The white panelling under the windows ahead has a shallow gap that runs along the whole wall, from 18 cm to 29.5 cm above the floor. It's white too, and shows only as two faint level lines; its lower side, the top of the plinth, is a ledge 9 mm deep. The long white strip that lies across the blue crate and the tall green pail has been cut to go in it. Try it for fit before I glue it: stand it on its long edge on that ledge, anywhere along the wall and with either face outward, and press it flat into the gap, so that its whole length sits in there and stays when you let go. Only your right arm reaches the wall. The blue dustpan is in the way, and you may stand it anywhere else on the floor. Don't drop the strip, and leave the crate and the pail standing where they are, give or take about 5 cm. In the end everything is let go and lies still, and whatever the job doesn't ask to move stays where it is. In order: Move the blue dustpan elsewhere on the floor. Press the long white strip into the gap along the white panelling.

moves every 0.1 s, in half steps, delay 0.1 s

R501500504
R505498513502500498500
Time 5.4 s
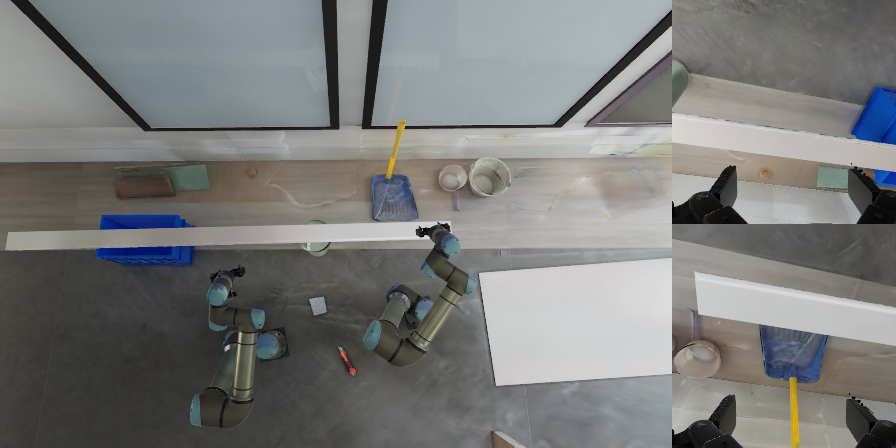C575 R599958365491587548402500480088 L366959315489588547402499478088

R512498529
R519496545507502497500
R523496562507502495500
R525494575511502494500
R526496589511502494500
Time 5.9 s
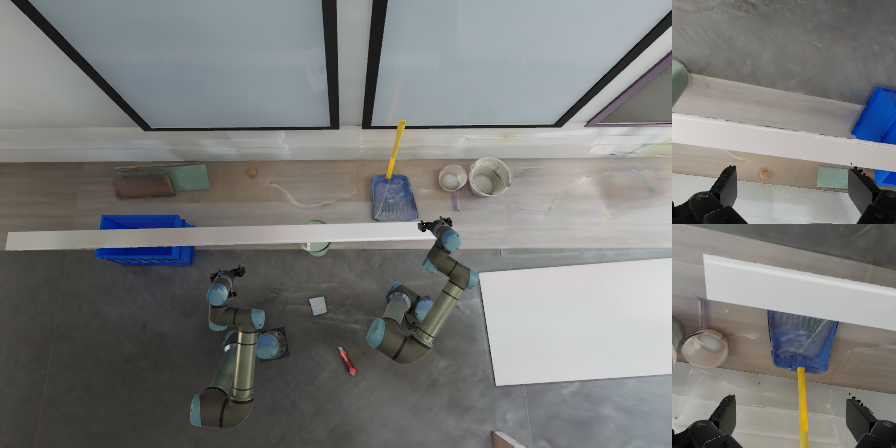C575 R602957374493585552402503481088 L366959315489588547402499478088

R525496600515504495500
R523500611515504495500
R519502619517502496500
R513504628519502496500
R506508632521502496500
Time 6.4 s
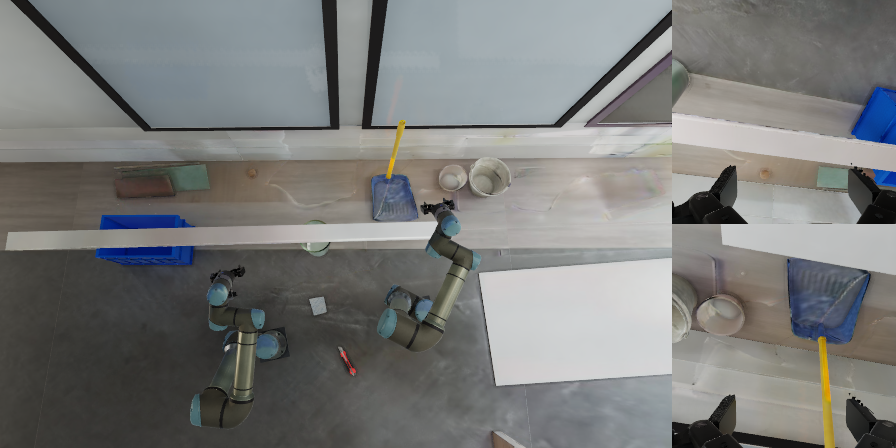C575 R607957398498578562402509484088 L366959315489588547402499478088

R497514635523504497500
R490518633525504497500
R480522631527504500500
R468526626526502502500
R459532622526500504500
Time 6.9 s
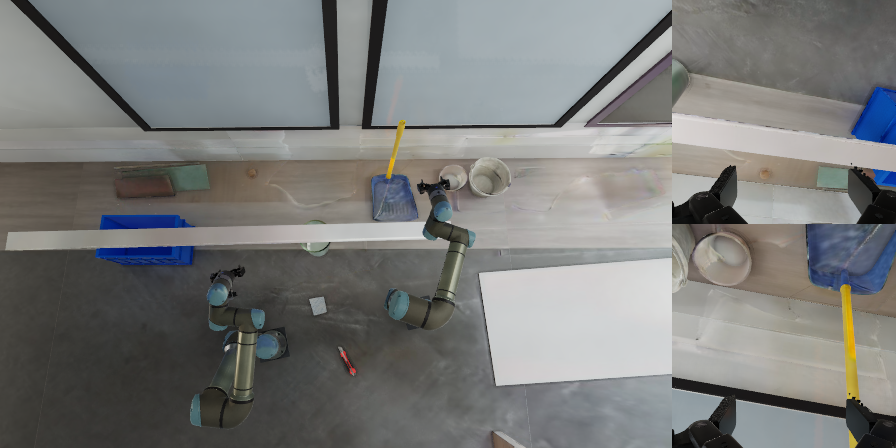C575 R606960428501565576401514489088 L366959315489588547402499478088

R451536612525500506500
R445540603525500506500
R439542591527500508500
R435546582527500508500
R432546569525500509500
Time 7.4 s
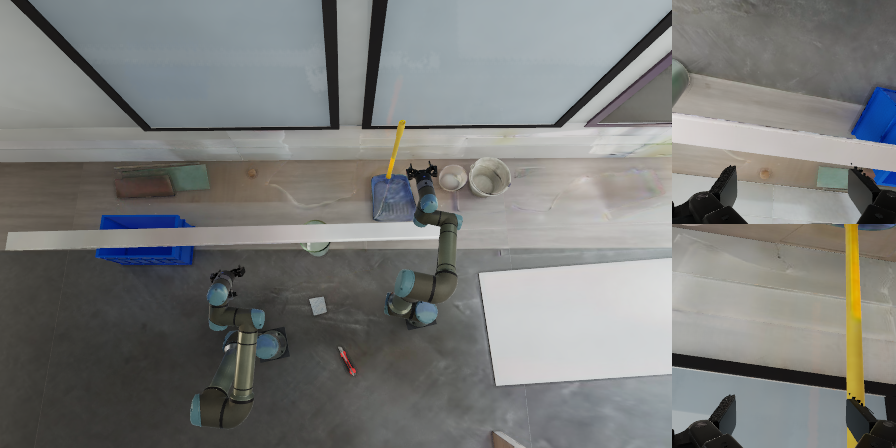C575 R594969452498547588401511492088 L366959315489588547402499478088

R430546558523498509500
R433544545522498511500
R435546535520498511500
R439542526518498510500
R444538521515498507500
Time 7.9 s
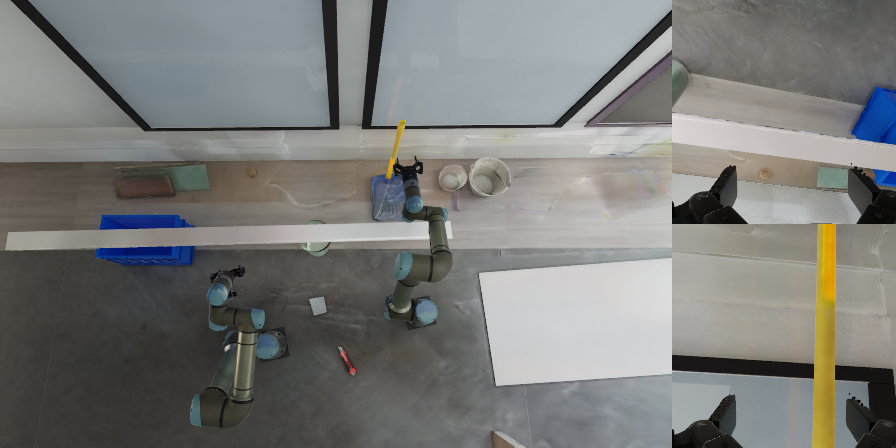C575 R579979463494530595400505493088 L366959315489588547402499478088

R454532515513498507500
R463528508511498506500
R472520504509498506500
R483514502
R491508502
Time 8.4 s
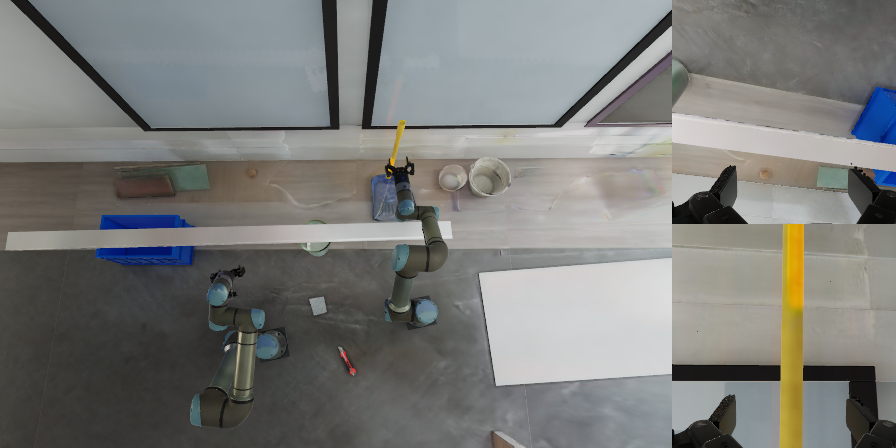C575 R570985466492521597400500491088 L366959315489588547402499478088

R498502502
hold
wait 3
R500502510
R500504518
R498506526500500500492
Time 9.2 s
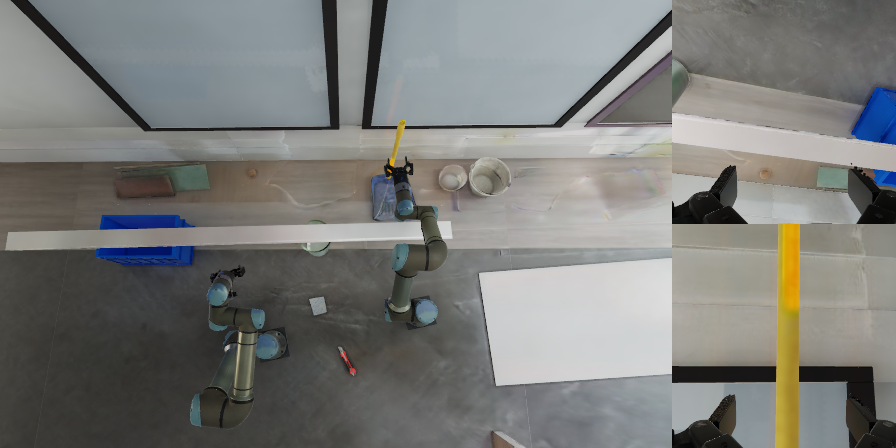C575 R569985467491521597400500491088 L366959315489588547402499478088

R498506526500500500492
R498506528500500500487
R500506527500500500495
R498506528500500500490
R500506527500500500495
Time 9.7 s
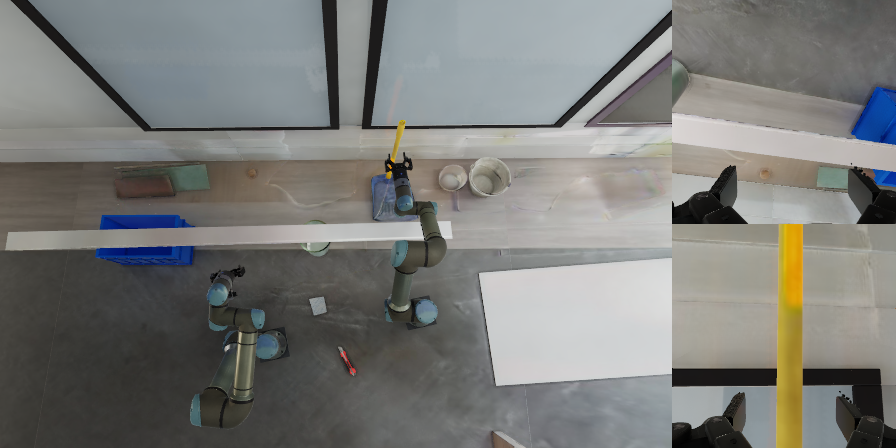C575 R569986473491520598400500491075 L366959315489588547402499478088

R498506528500500500490
R500508527
R500506529498500500491
R500506527498500500495
R500504518500500500460
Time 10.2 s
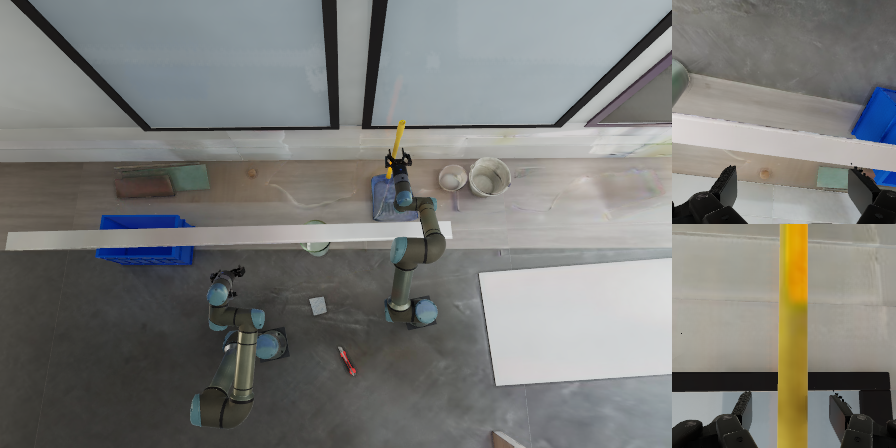C575 R569987479491521597400500491063 L366959315489588547402499478088

R498504508500500500460
R500502500500500500460
R500500500500500500460
R500498500500500500473
R500498500500500500473
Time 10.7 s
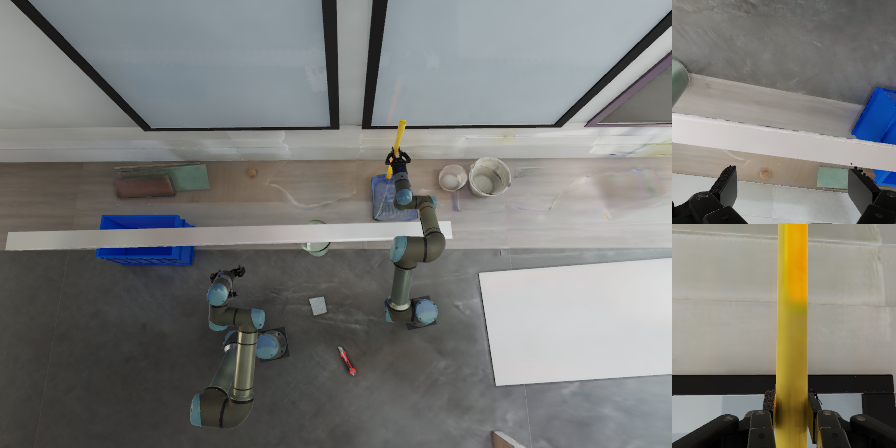C575 R568988481491521597400500491028 L366959315489588547402499478088

R500500500500500500473
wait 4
R500484498
R500470498
R503434495504500501490
R504406491506502501490
R508380483510502500490
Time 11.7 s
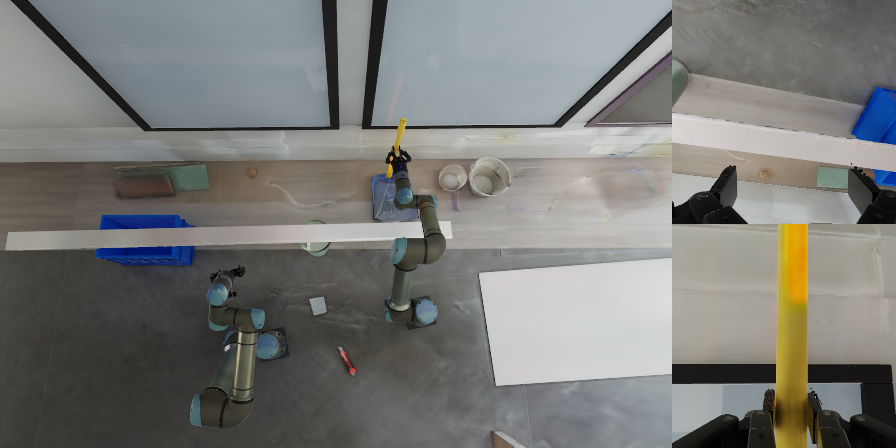C575 R568982480491520598400500491028 L366959315489588547402499478088

R511374478512502501490
R510368473514500501490
R512368474514502501490
R512368474512502501490
R514370474514502501490
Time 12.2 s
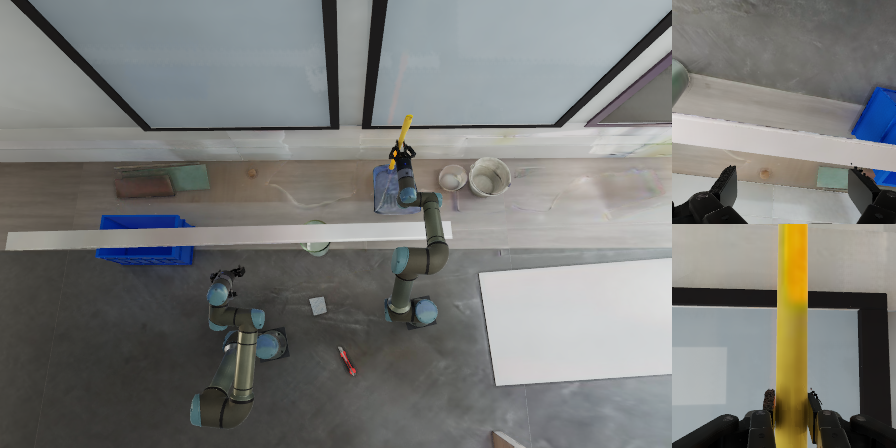C575 R570954475492511599400500492028 L366959315489588547402499478088

R520370476512502501490
R525370477510504500490
R539372482506506499490
R548376486504508501490
R553388491502508500490
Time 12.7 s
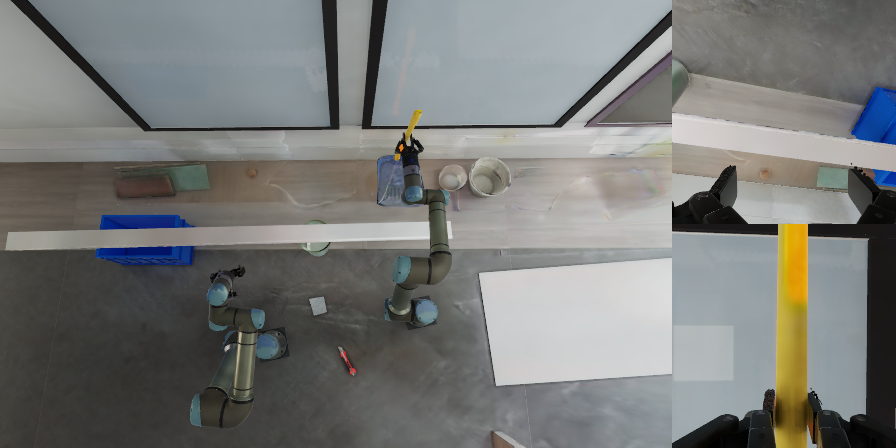C575 R576926471495504600400500495028 L366959315489588547402499478088

R551396493502508500490
R538422494
R528442494502504500490
R513472495
R507484497
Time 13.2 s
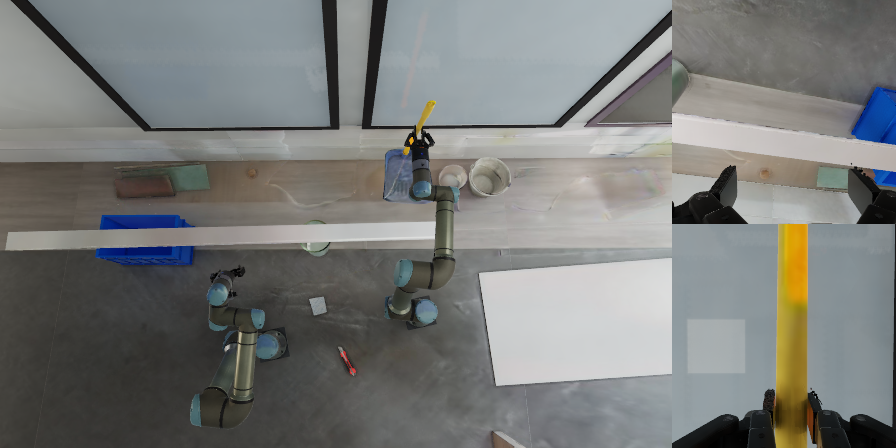C575 R584909470500504600400500500028 L366959315489588547402499478088

R502494498
R500494498
R500496498
R500496498
R500496498
R500496498
R500496498
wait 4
R528502504500504500490
R607510509500518500490
R716520512500536500490
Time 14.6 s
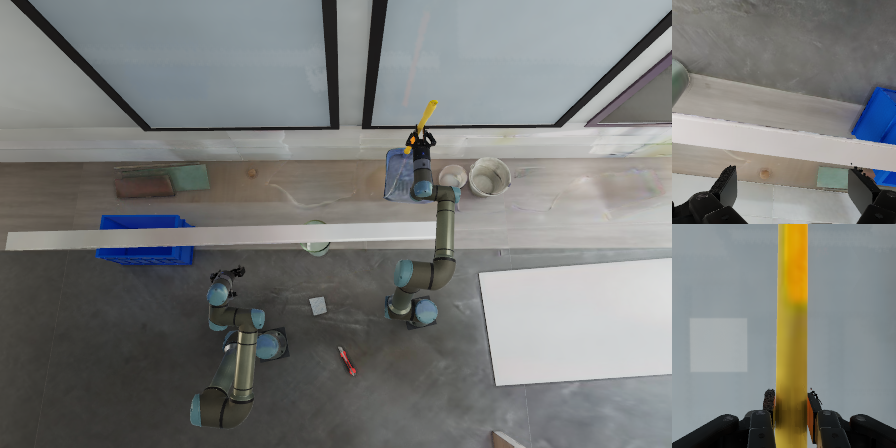C575 R588907469502503600400500502028 L366959315489588547402499478088

R822536498498554500490
R732530495498538500490
R773534467498544500490
R832540431500554500490
R799538434500550500490
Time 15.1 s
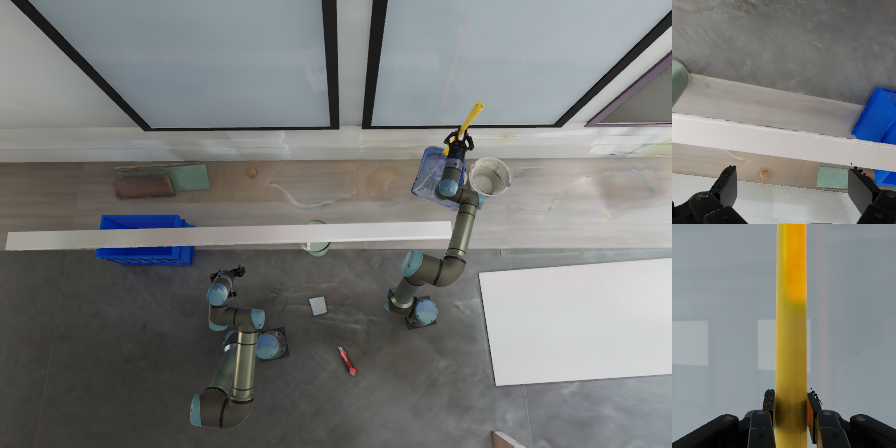C575 R646912467534503594406500534028 L366959315489588547402499478088

R790538401500550500490
R807540360500554500490
R776538372498548502490
R733536362498544502490
R713534350500542502490
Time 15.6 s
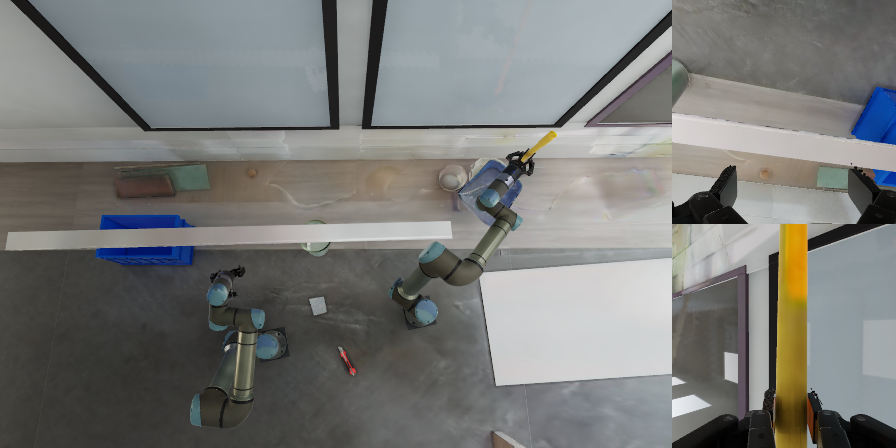C575 R713920441569503572428500569028 L366959315489588547402499478088

R687526363500538500490
R627524397500526500490
R578518433498516500490
R568516441500514500490
R515510487
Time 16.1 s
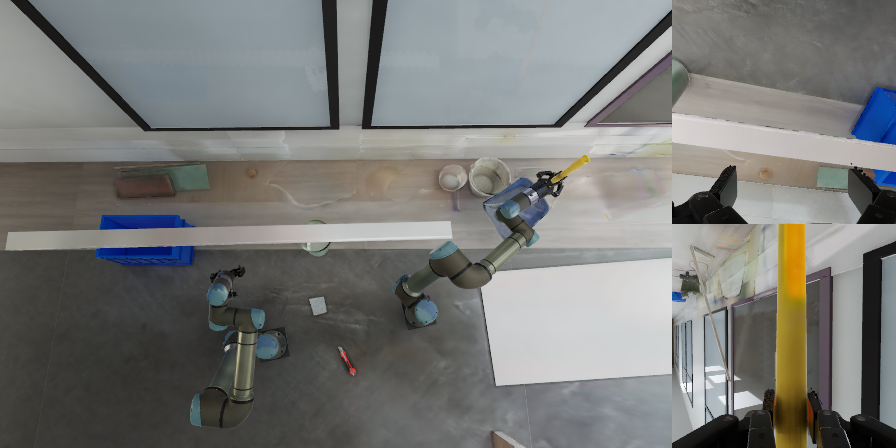C575 R747924415584503554446500584028 L366959315489588547402499478088

R502506502
R502508502
R502506502
R502506502
R502506502
R502506502
R500504502
hold
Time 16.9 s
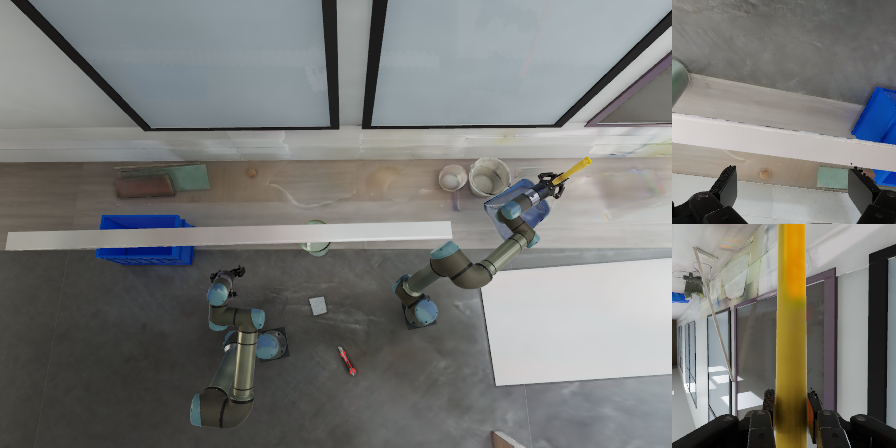C575 R748924414585503553447500585028 L366959315489588547402499478088

R512506503500502500490
R548516504500506500490
R599532505500514500490
R647550501500520500490
R679572496500524500490
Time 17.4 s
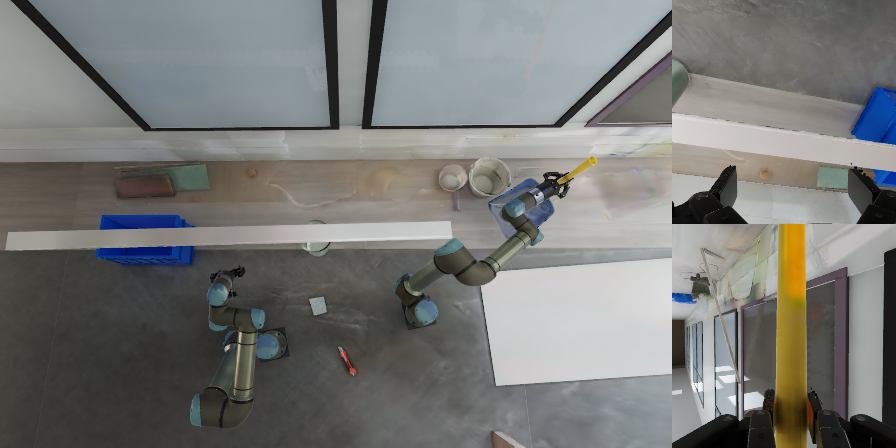C575 R759928415587503549451500587028 L366959315489588547402499478088

R696592485500526500490
R696610473500528500490
R685620460500528500490
R664622454500526500490
R635612452500522502490
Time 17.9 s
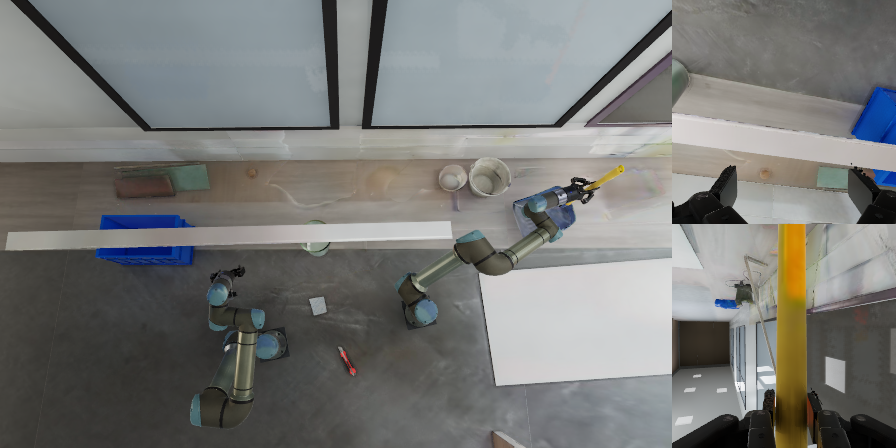C575 R801951410595503530470500595028 L366959315489588547402499478088

R602594457500518502490
R562560470500512500490
R528528486500506500490
R507506495
R503500497
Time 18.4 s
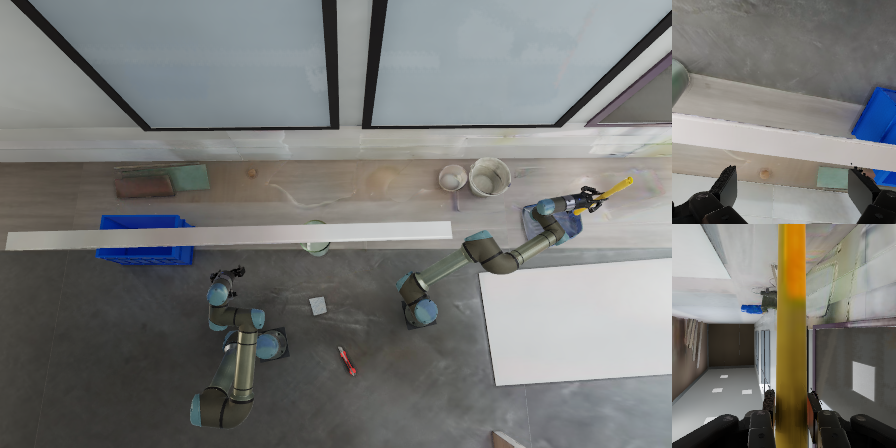C575 R818966404598504519481500598028 L366959315489588547402499478088

R501498496
R501496496
R501496496
R501494496
R501494496
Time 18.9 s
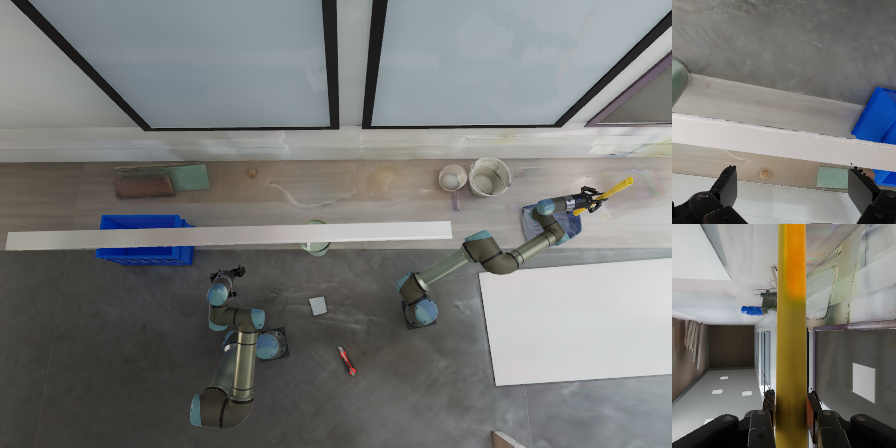C575 R819967404598504519481500598028 L366959315489588547402499478088

R500496498
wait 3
R500506500499500504490
R500516500498500508490
R500528500497500512490
R500532500497500512490
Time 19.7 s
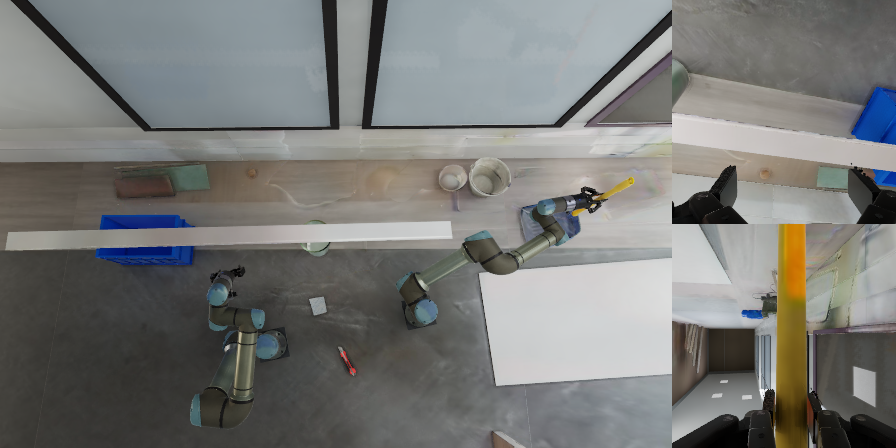C575 R819968403598507519481500598028 L366959315489588547402499478088

R500532500497500514490
R500532500497500514490
R500532500497500514490
R500532500497500514490
R500532500497500514490
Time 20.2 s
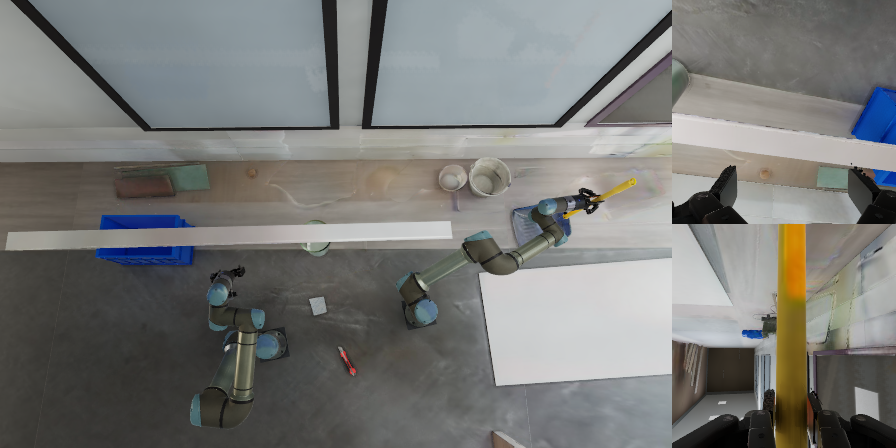C575 R819976403597517519481500598028 L366959315489588547402499478088

R498530500497500512490
R498528500498500508490
R500524500
R500522500
R500524498
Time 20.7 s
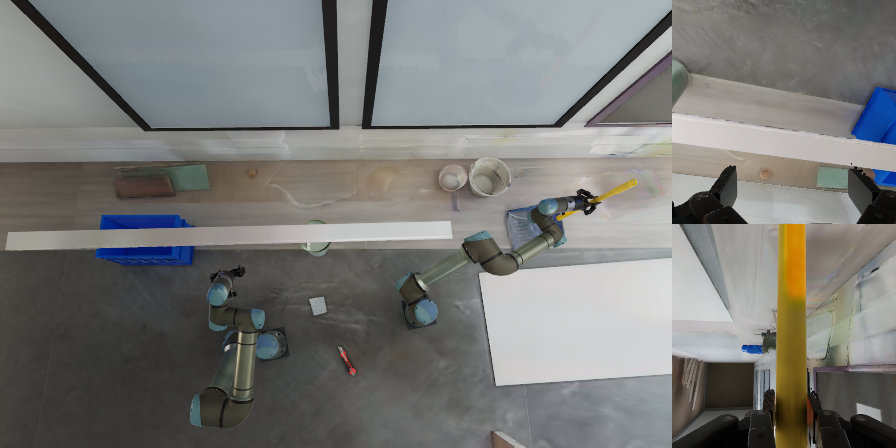C575 R818981403595524519481500598028 L366959315489588547402499478088

R500532500
R502532500
R502532500
R502530500
R502524500497500503540
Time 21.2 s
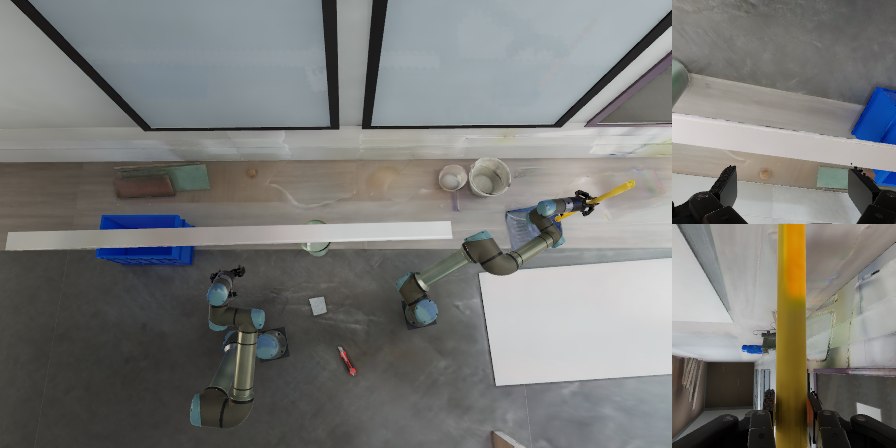C575 R818985403595523519481500598028 L366959315489588547402499478088

R502516500498500502540
R500512500500500502540
R500506500500500500533
R500512502500500502521
R500508500498500502507
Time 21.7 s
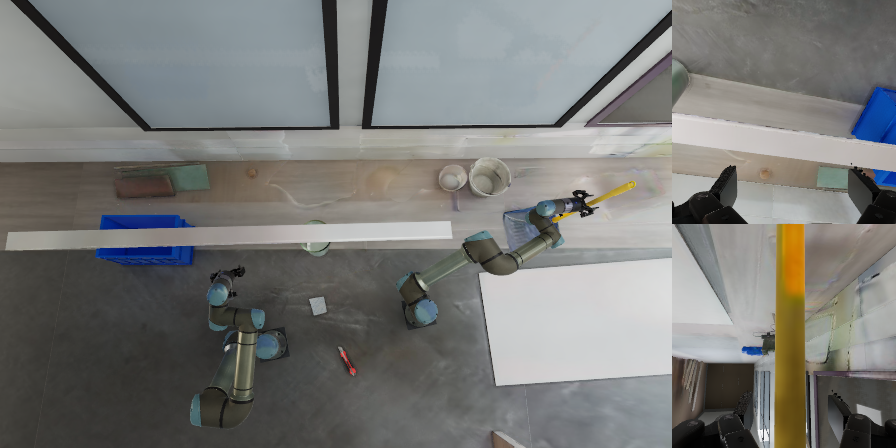C575 R818987403595524519481500598067 L366959315489588547402499478088

R500508500
R500508500
R500506502
R500506502
R500506502
R500504502
R500504502
R492494500
R482482498
R459454491500500500509
R443430488502500500509
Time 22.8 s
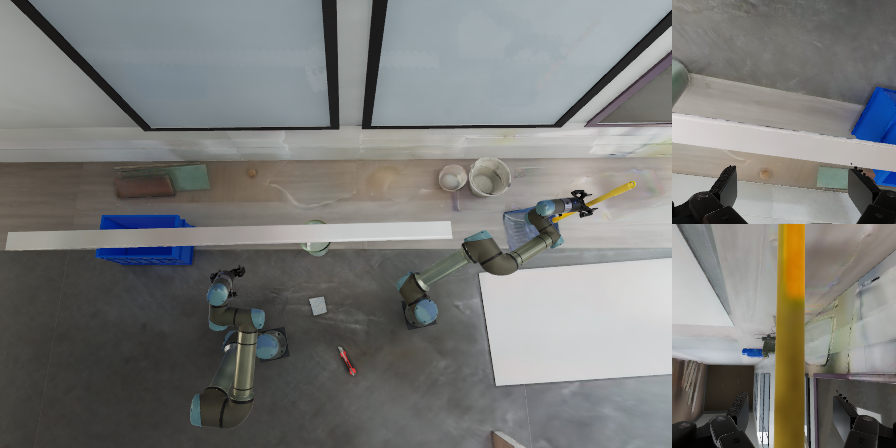C575 R816986403595525518481501598070 L366959315489588547402499478088

R433420488502500500515
R435420488500500500507
R449438491500500498508
R463454492
R482478498
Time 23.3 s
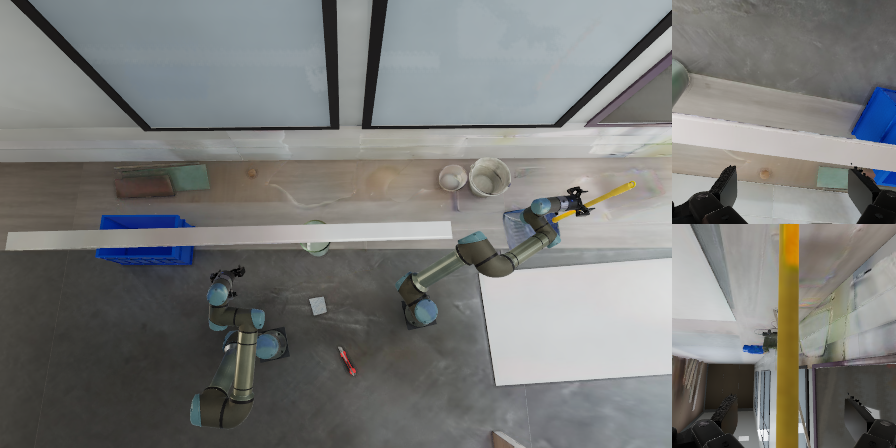C575 R804970400595525519481500598087 L366959315489588547402499478088

R490488498
hold
hold
hold
hold
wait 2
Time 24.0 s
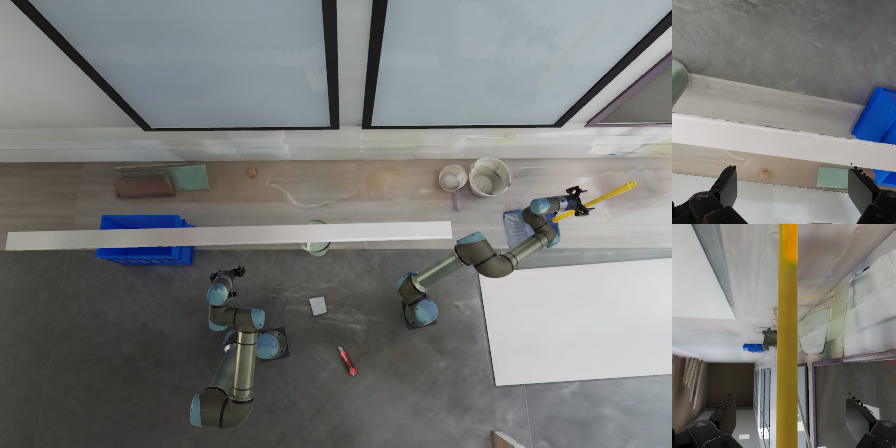C575 R802968400595524519481500598088 L366959315489588547402499478088

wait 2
R489498512
R460494542504494501500
R409486589510488502500
R354478634516482501500
R298470667520476502500
R249466683524472503500
R325478619516480503500
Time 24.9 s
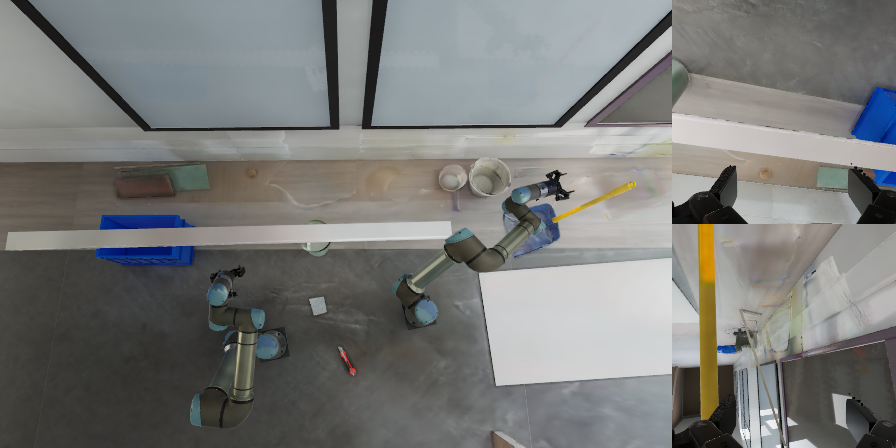C575 R772964426592523533469490594088 L366959315489588547402499478088

R294476619520478504500
R235472627523470507500
R263476610521474507500
R245474590521472509500
R192472580526468514500
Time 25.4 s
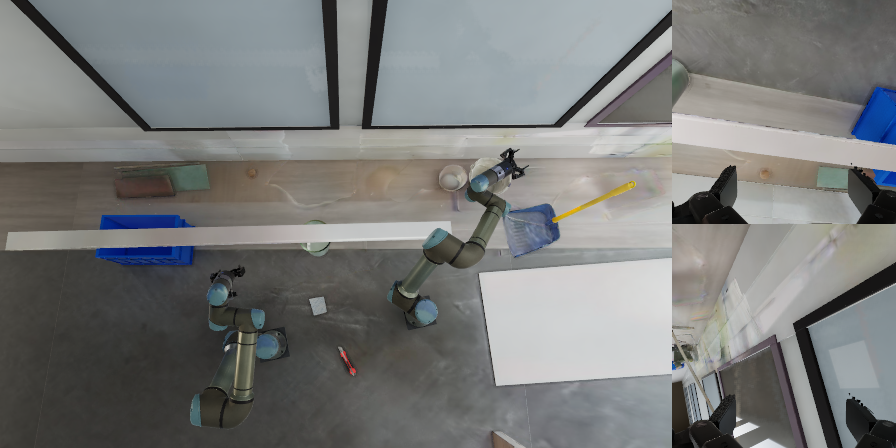C575 R721958453582520554452473583088 L366959315489588547402499478088

R223476569522470511500
R220476537522470513500
R176478513523464517500
R212482509521468517500
R223480477520470519500
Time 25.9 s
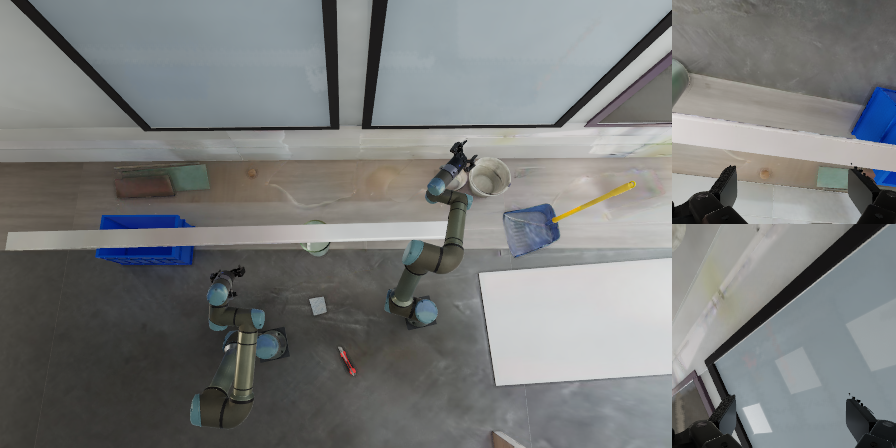C575 R650952464562516577437453561088 L366959315489588547402499478088

R197484444522466523500
R229486447516468520500
R259488423514468519500
R247490394515464524500
R275490404514470521500
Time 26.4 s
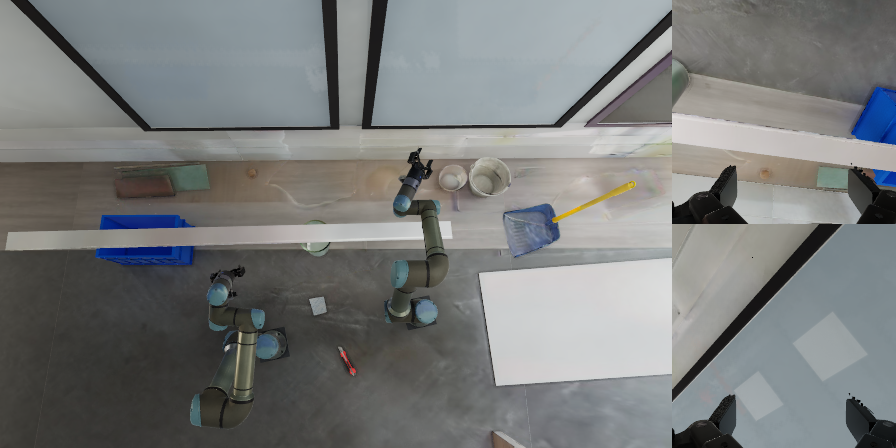C575 R592949452540512591433436538088 L366959315489588547402499478088

R306492392511472523500
R309496372509470524500
R333498384508472520500
R365498387506476518500
R374500381506474520500
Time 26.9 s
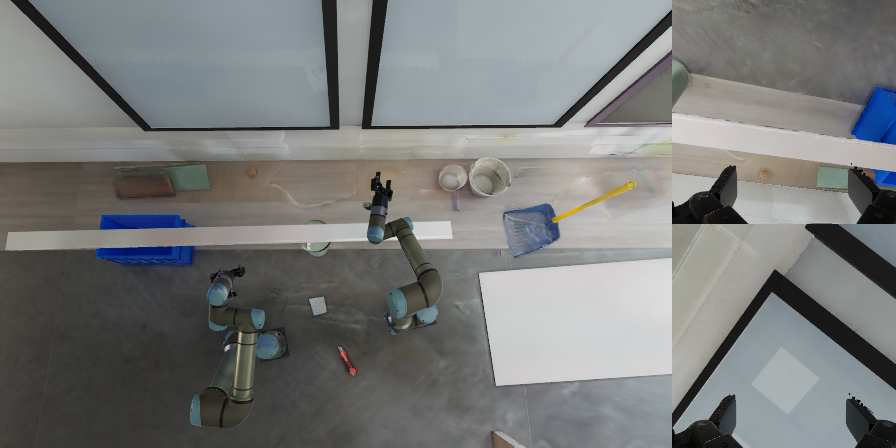C575 R547947426515509598440422516088 L366959315489588547402499478088

R346502344507468526500
R389502369504474521500
R423502401501482515500
R456500439500488508500
R481500475
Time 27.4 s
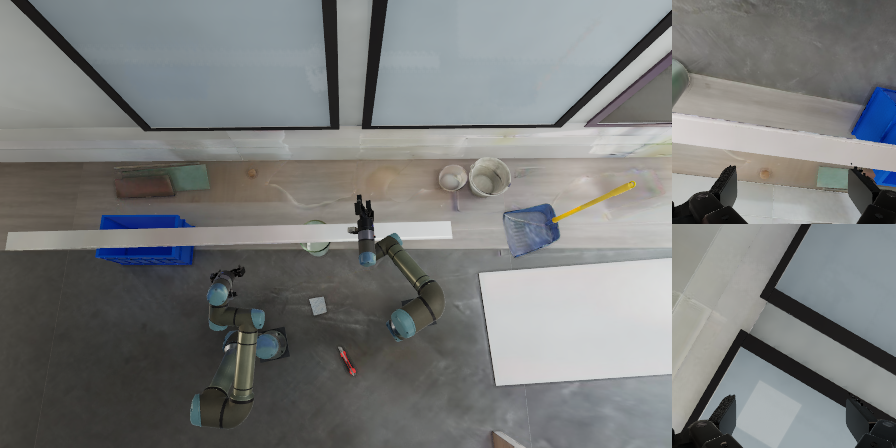C575 R522947398495506600451413503088 L366959315489588547402499478088

R495502495
hold
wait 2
R489502504
R459502511499496504500
R413502522500490508500
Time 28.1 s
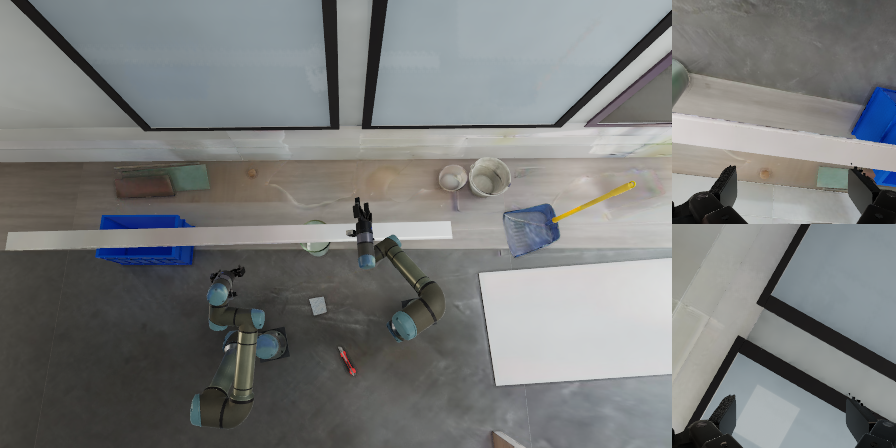C575 R519947397493506600451413502088 L366959315489588547402499478088

R365506530501486513500
R319514530501480515500
R278526521500478518500
R247542504498474520500
R220560480497472524500
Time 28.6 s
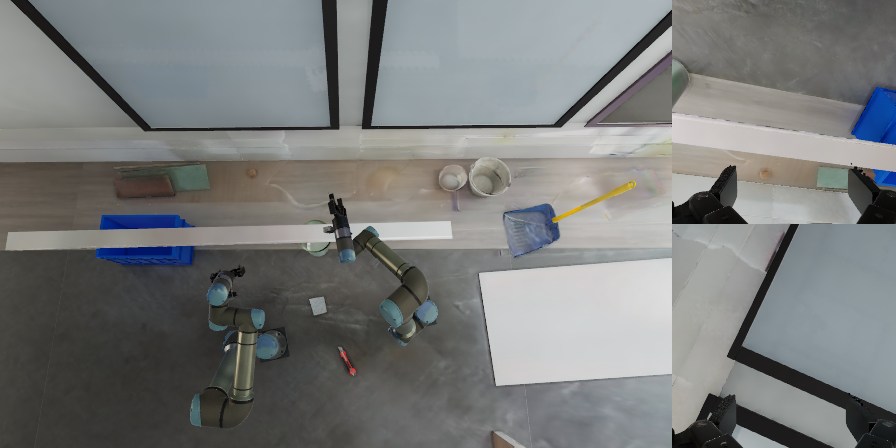C575 R482950402479504598462408496088 L366959315489588547402499478088

R206580450495468523500
R308558458497480516500
R311570436497480516500
R291590407494478517500
R314580415495478515500
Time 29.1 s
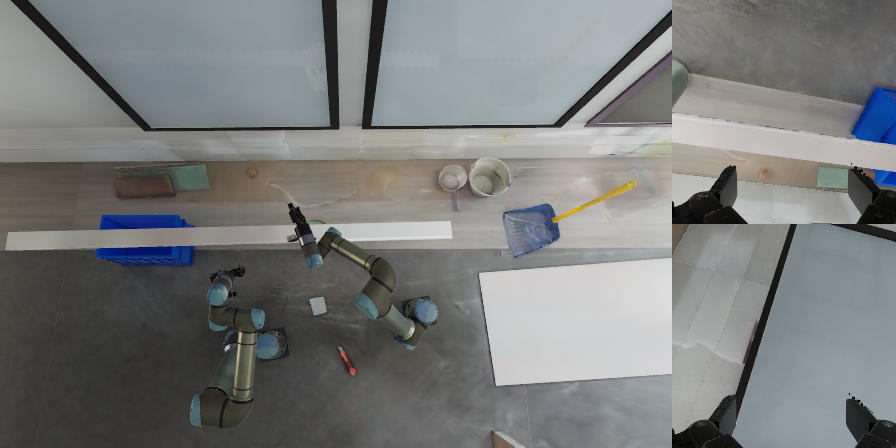C575 R430965392460502592478403492088 L366959315489588547402499478088

R329590399495480513500
R327604372494478517500
R347588385495480515500
R374590381493482513500
R379596367494482511500
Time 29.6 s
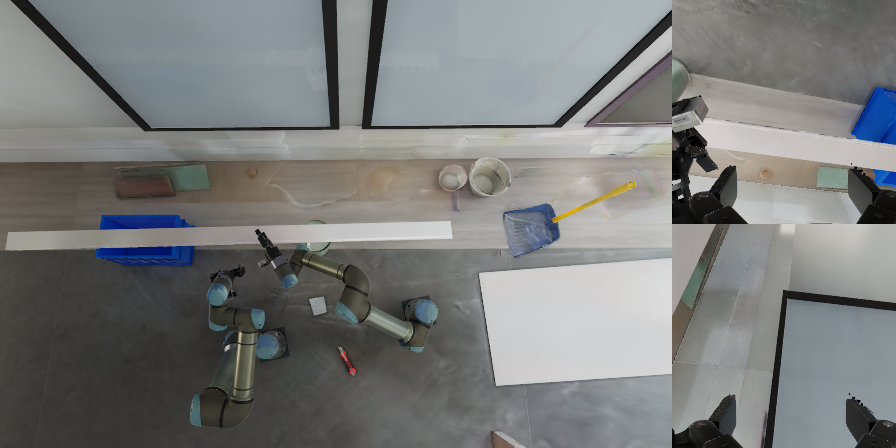C575 R390985367445500584491401494088 L366959315489588547402499478088

R356622325490476516500
R393608350491480512500
R427582384494486509500
R457552425497492505500
R482524468
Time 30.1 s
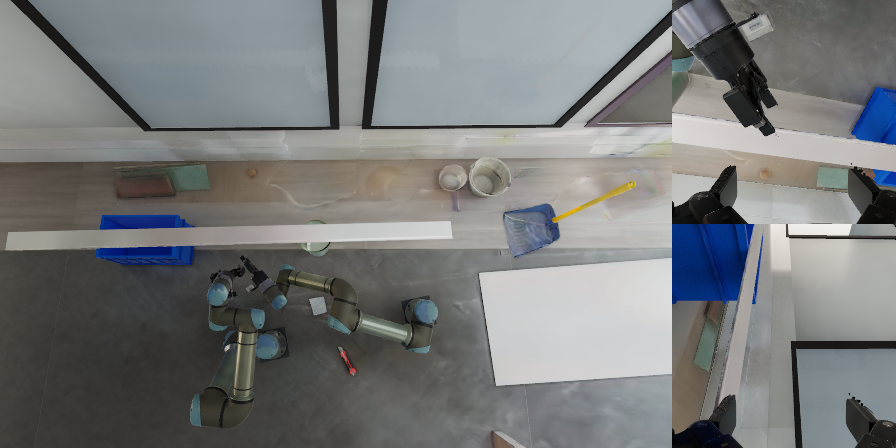C575 R366999336434498575502400499088 L366959315489588547402499478088

R495510493
hold
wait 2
R495512513
R481532549
R469558594
